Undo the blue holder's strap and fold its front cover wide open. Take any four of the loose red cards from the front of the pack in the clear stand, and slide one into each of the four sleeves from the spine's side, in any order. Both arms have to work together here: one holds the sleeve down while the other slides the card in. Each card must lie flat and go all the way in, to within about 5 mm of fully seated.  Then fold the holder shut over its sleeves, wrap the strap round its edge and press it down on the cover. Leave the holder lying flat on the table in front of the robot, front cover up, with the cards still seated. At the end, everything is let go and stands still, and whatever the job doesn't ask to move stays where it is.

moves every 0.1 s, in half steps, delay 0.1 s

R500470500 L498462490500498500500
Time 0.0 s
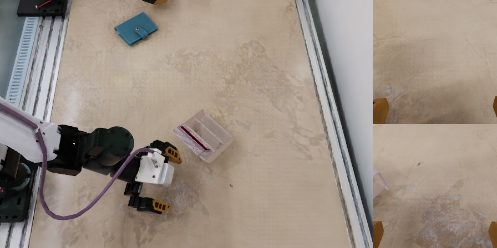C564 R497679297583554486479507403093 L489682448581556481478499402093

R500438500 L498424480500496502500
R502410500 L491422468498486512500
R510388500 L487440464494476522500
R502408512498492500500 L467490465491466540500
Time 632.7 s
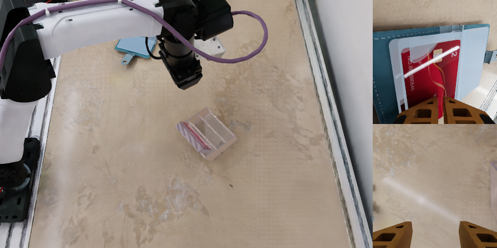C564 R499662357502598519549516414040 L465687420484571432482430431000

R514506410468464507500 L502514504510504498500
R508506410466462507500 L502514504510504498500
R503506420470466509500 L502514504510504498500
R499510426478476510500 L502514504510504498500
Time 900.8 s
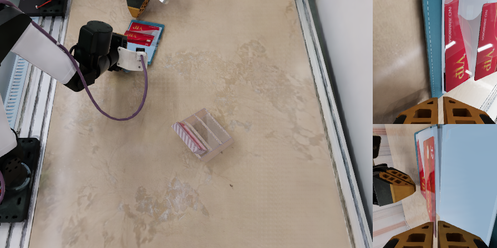C564 R458683402526550583483587453001 L461687427481574436480433429000

L512458480
L512460476
L517472468
L523480466496498496500
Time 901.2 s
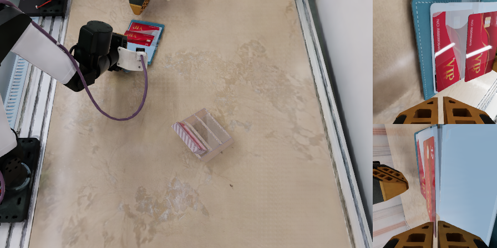C564 R458683402526550583483587453001 L463684426481575436480433428000

L525486466496496494500
L523490468496496496500
L523492468494496496500
L527494468494496494500
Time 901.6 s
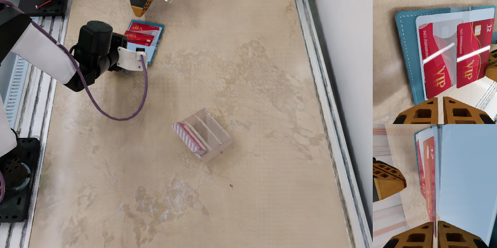C564 R458683402526550583483587453001 L464683423481575437480434427000

L527496468494496494500
L521496472494496496500
L520496478492496496500
L518496482492496494500
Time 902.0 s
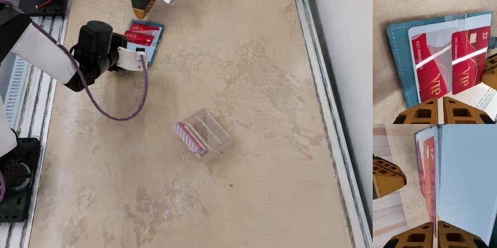C564 R458683402526550583483587453001 L466683421481576437480435427000

L512496486494496496500
L506494488494498496500
L506494488494498496500
L506494488494498496500
L506494488494498496500
L506494488494498496500
L506494488494498496500
L506494488494498496500
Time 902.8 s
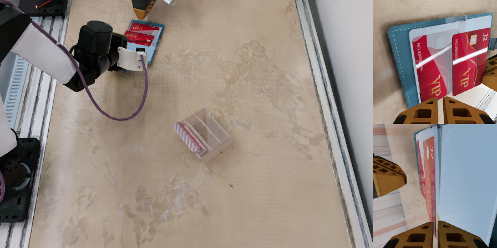C564 R458683402526550583483587453001 L466683420481576437480435427000

L506496490496498496500
L504496492
L500498496
hold
